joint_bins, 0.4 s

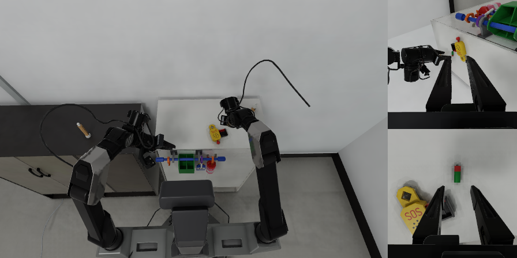R joints 17 132 -111 40 -15 24, 495 -220 57, 48 -8 -87, -18 -98 0, 38. L joints -24 106 -85 36 -47 150, 303 65 181, 2 -81 -58, 13 58 -81, 21. Camera -81 -7 958, 52 -3 -86, -4 -100 1

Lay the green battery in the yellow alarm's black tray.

125 146 125 114 128 125 88 128 128 128 128 128 128 50
